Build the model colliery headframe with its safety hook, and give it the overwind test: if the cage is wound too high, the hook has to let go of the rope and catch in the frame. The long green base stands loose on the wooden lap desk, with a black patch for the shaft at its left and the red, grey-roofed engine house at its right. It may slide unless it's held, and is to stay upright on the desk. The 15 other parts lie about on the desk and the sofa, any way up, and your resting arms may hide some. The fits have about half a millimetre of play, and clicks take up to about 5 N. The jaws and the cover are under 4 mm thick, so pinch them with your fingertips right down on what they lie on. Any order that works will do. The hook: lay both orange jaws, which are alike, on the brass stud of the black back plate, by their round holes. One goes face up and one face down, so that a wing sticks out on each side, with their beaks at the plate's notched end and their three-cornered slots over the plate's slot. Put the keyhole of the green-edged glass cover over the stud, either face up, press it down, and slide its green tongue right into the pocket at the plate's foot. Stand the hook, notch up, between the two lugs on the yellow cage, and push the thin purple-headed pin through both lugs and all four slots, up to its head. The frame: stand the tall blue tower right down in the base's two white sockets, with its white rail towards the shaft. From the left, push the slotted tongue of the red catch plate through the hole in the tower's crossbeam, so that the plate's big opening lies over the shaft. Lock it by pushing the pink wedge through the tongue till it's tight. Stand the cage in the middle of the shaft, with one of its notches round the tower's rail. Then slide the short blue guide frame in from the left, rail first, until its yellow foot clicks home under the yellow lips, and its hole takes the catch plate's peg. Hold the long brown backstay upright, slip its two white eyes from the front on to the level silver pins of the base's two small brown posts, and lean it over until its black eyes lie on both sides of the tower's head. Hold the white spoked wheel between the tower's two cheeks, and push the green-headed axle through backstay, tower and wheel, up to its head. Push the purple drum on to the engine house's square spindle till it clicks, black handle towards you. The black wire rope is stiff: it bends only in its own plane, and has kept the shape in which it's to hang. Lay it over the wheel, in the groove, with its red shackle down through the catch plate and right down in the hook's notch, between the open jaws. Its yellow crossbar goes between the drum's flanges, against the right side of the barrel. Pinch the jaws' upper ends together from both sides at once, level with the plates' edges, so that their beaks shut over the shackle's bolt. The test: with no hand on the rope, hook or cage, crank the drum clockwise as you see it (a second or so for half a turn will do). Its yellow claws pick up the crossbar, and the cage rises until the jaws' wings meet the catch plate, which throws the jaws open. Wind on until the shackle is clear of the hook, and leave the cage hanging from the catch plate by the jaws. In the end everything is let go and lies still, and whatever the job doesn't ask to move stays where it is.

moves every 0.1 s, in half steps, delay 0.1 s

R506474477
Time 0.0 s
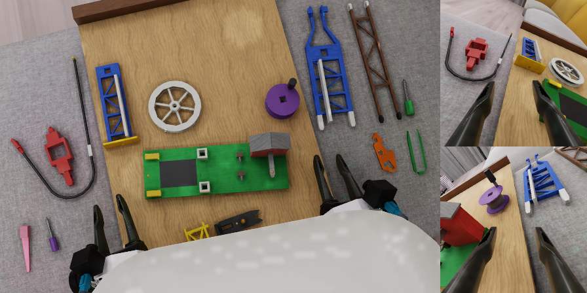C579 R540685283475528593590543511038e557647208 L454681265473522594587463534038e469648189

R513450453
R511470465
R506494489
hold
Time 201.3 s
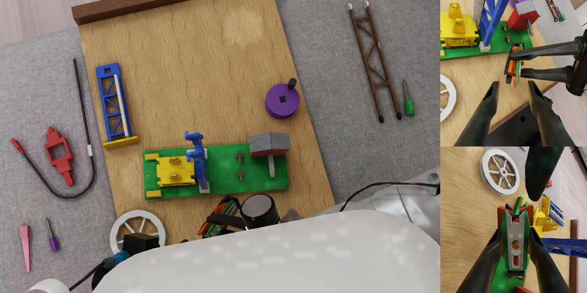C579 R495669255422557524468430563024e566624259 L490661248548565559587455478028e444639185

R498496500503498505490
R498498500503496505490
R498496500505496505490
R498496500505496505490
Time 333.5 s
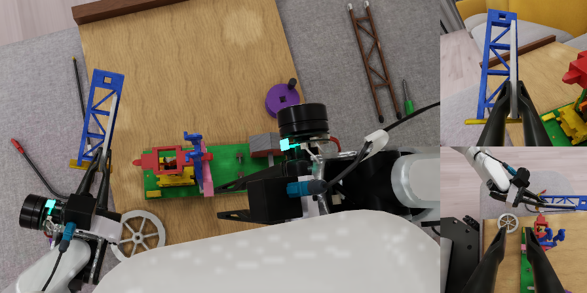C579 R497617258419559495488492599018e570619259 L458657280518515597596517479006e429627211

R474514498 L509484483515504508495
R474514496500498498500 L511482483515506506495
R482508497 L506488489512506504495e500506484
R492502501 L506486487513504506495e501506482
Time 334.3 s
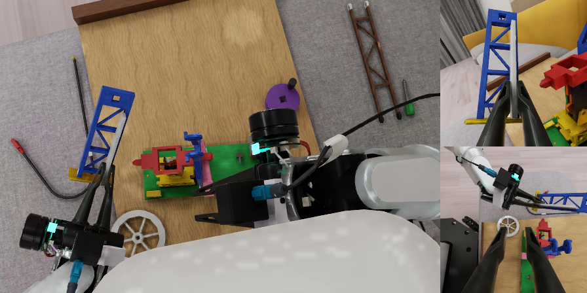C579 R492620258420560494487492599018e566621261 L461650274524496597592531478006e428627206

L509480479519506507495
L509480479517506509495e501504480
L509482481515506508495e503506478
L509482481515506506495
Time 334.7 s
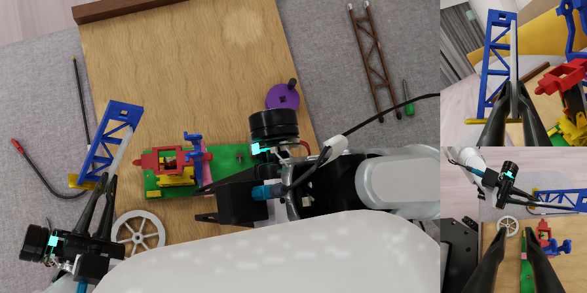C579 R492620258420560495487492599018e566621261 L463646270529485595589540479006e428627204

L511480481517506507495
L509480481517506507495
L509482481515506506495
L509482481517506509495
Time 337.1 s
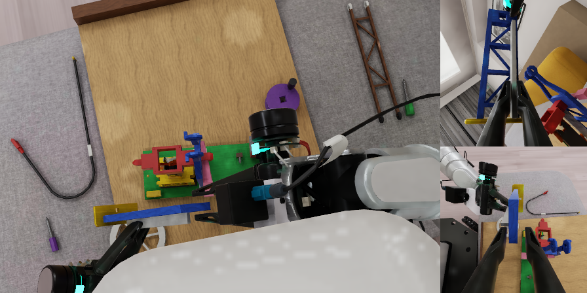C579 R492620258420560495487492599018e566621261 L476636255554449567572569495006e437636192

L510508501
L510506501e523516493
L508506501e524516491
L504506501
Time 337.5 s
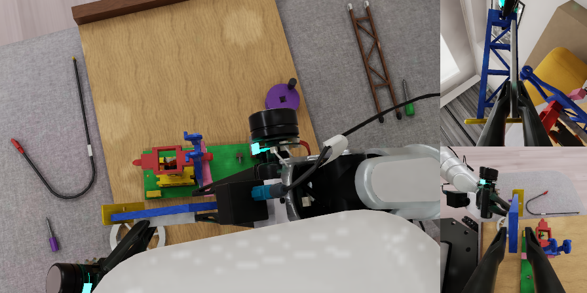C579 R492620258420560495487492599018e566621261 L478637255554449567572569494006e439638192

L504504501
L506504501
L506504501
L506504501e519512495
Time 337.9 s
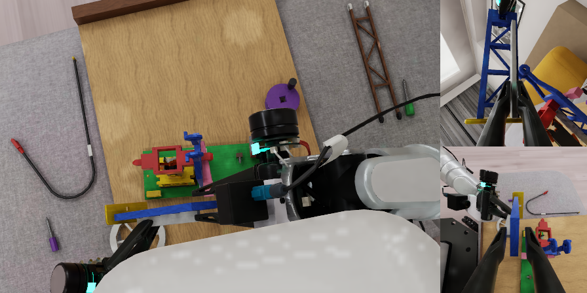C579 R492620258420560495487492599018e566621261 L479638255554449568572569494006e441639191

L504504501e521512495
L502504500
L504502501
L506502501
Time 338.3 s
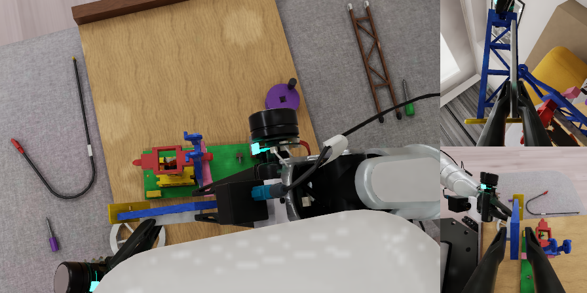C579 R492620258420560495487492599018e566621261 L479639255554449567572569495006e444641191

L506504501
L504504501
L504502501
L504502501e514508498
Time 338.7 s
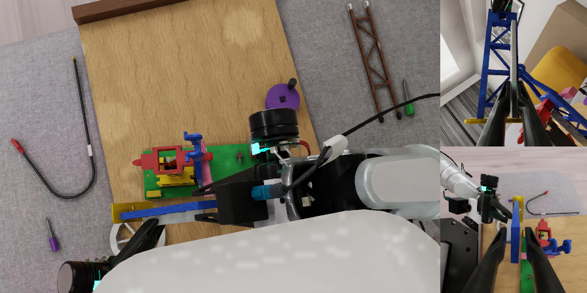C579 R492620258420560495487492599018e566621261 L480640256554450568572569494006e445641191

L504502501e516508498
hold
hold
hold
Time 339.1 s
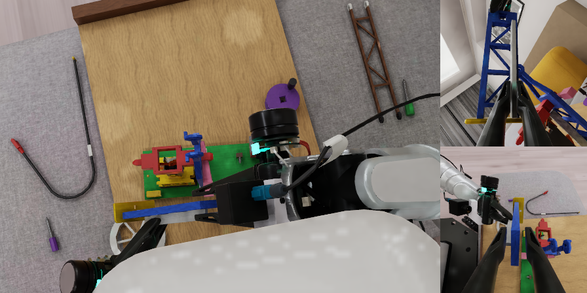C579 R492620258420560495487492599018e566621261 L481640256554449567572569495006e446642190

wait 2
R500502500
R498502500500502502500
R496504499
R496504499498502500500
R496502501
R496502501
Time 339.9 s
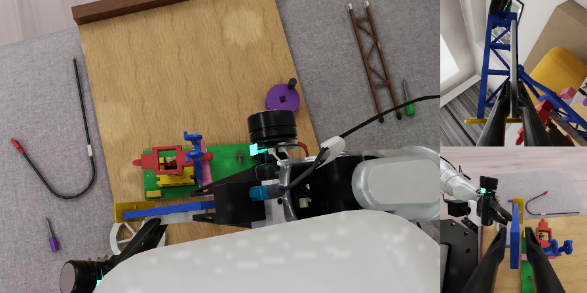C579 R491620258420560495489493599018e565621260 L481640256554449567572569495006e446642190

R496504501
R496504501
R494502499498502502500
R494502499
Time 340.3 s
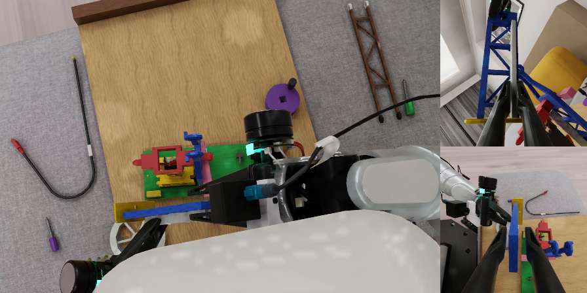C579 R490621258420560495489493599018e564621261 L481640256554449567572569495006e446642190

R496504499
R496504501
R496504501
R496504499
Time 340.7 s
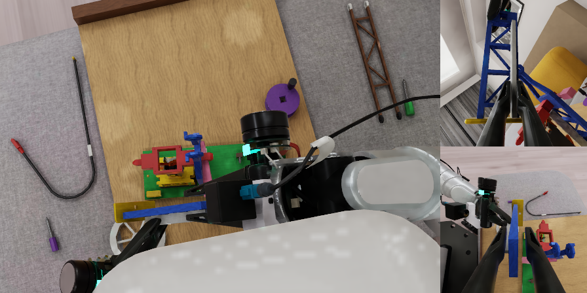C579 R490621258420559495490494599018e564622260 L481640256554449567572569495006e446642190

R496504499
R496504499
R496502499
R496502499
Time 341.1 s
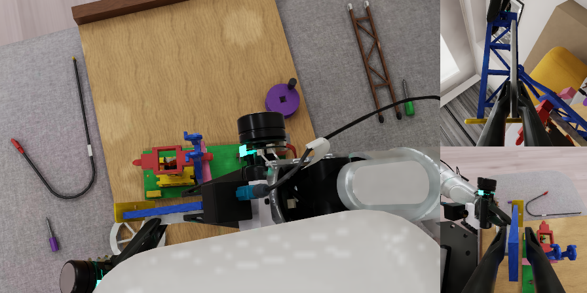C579 R489622258420559495489494599018e563622260 L481640256554449567572569495006e446642190

R496504501
R496504501
R494504499
R494504499
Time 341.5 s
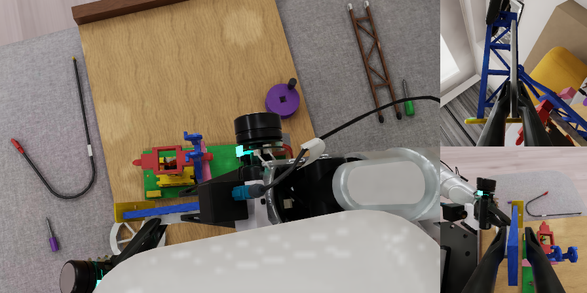C579 R488623258420559495489494599018e563623260 L481640256554449567572569495006e446642190

R496502501
R496502501
R496504499
R496504499
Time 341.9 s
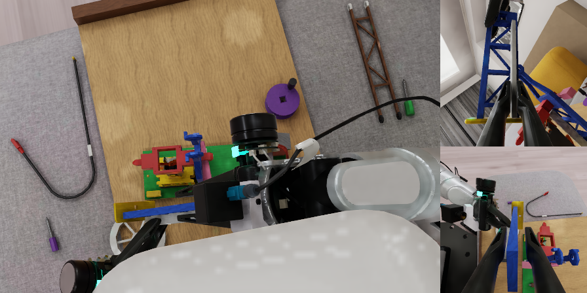C579 R487623258420559495490494599018e562623261 L481640256554449567572569495006e446642190

R496504499
R496502499
R496502499
R496504501
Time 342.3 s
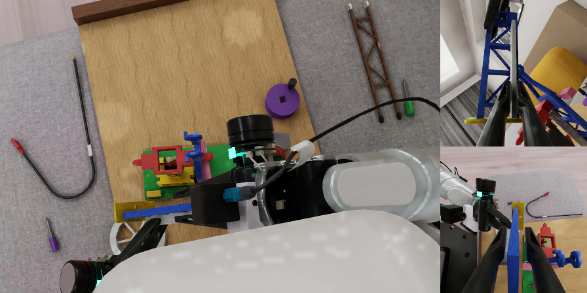C579 R486624258420559495489494599018e561623260 L481640256554449567572569495006e446642190

R494504501
R496504499
R498502500500500500482
R498500500500500500482
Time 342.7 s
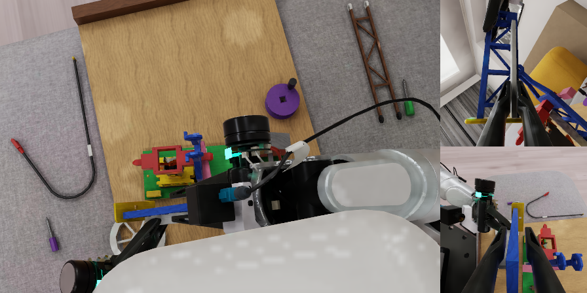C579 R486624258420559495489494599013e560623260 L481640256554449567572569495006e446642190

R498500500500500500493
R500500500500500500492
R500500500500500500492
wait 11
L502500500500502500514
L502500500500502500509
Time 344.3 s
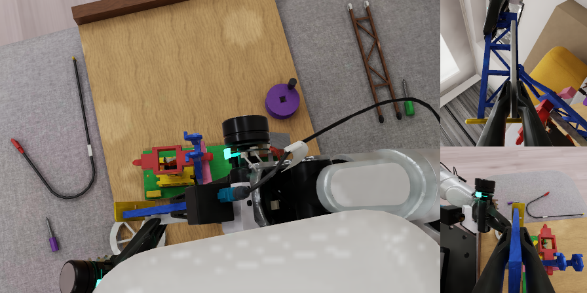C579 R485624258420560495489494599008e560623261 L481640256554449567572569494006e446642190

L500500500502500500506
hold
hold
hold
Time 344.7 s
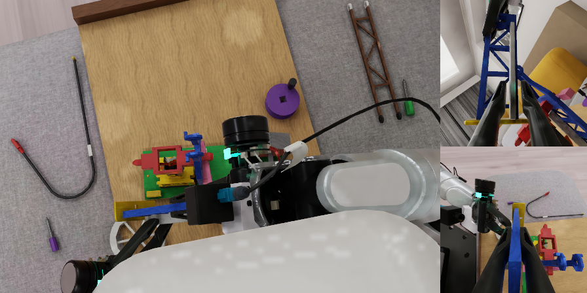C579 R485624258420560495489494599008e560623260 L481640256554449567572569494014e446642190

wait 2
R498508502506496501492 L495504495
R493516503510490500492 L490510488
R496524501513488496492 L488516484496498499505
R496526499515486496492 L487518482494498501505
R496526499515484496492 L487518482494498501500
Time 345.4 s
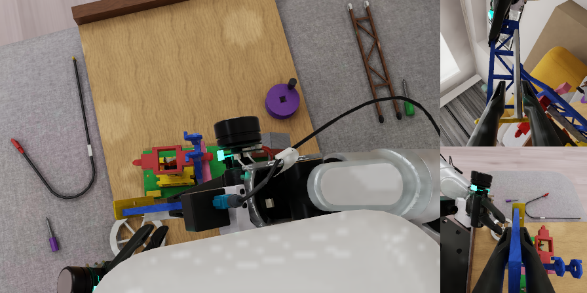C579 R485628258421561495482485597008e560624260 L479642253554449567572569494017e446642189

R496520501510490498492 L490514486
R498520498512490498492 L497514491490494500500
R503526494514484498492 L501518494482490501500
R505532495515482496492 L505518493479488503500e514496472
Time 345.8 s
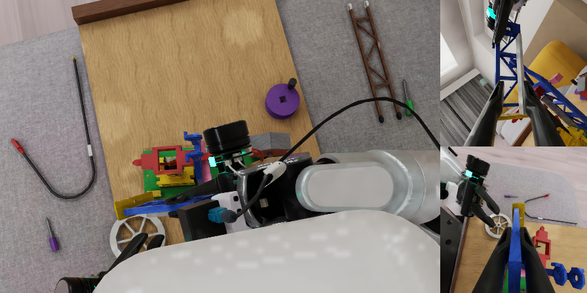C579 R484632258422562493473476593008e560624260 L477646251552454572572569493019e446641186

R503522496509490497492 L503512494488494502500e515500480
R503520496510492498492 L503512496488494500500
R505526495515486496492 L505516497484490502500
R505530493517484496492 L507518495479488503500
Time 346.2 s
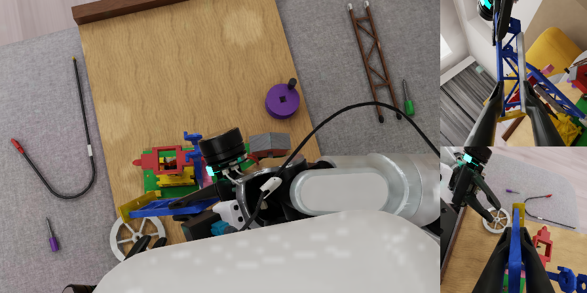C579 R485637258424564492464468587008e561625259 L478649251547464580571570490019e448640182

R505520497510490498492 L505512495488494502500
R505520495509490497492 L503512494488494500500
R505526495515486496492 L503516496482490501500
R505532495517484496492e505486507 L507518495480490501500
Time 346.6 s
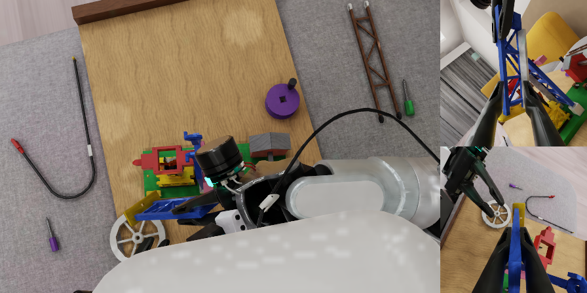C579 R485641257426566492456460580008e562626259 L478652250542474587571570487019e449639179

R503520496509490497492e504480511 L505512497486494500500
R504518499511492496492 L505512497486494502500
R505524495514486498492 L503516496481490503500
R505530493517484496492 L505520497480488501500
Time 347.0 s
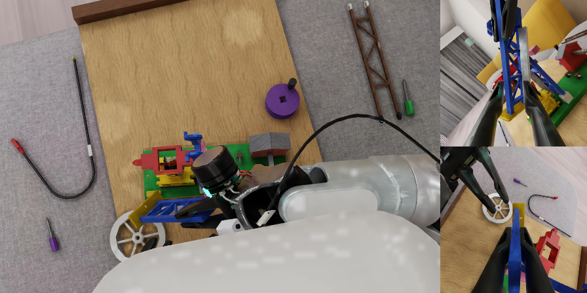C579 R486646256427568492448453571008e562624260 L479655250536486592570569483019e450638177

R505522497510490498492e500482510 L505512497488494500500
R503520494509490497492e498478514 L505512497488494500500
R504526501517488496492 L503518496482490501500
R505528495517484496492 L505518497480490501500
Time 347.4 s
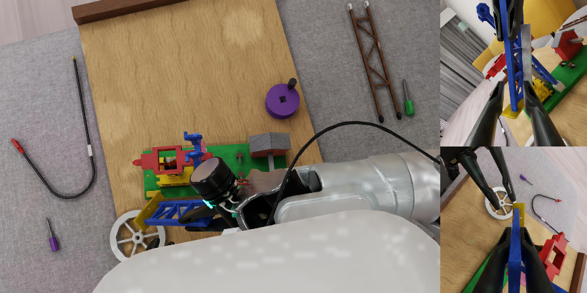C579 R487651255429570492441448562008e562622261 L479658250530497595571568480019e452638175

R503518494510488498492 L503512496488494502500
R503518494509490497492e495482509 L503510496488494502500
R503522494510490498492e492480513 L502514498486492502500
R504520499515488496492 L505514497486492500500
